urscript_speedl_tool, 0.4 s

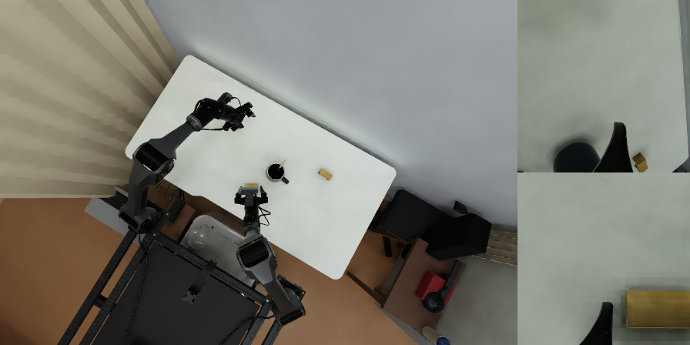R -31 1150 35, -2 72 69, 100 0 2, 84. L -45 998 312, 48 87 11, 71 -46 53, 59. Camera 1189, 0 100 10, 100 0 0

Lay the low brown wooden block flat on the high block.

speedl(in_tool([-0.007, -0.005, 0.030, 0.00, 0.00, 0.00]), a=5) # right
rq_move(38) # right
speedl(in_tool([0.000, 0.000, 0.000, 0.00, 0.00, 0.00]), a=5) # left
rq_move(101) # left
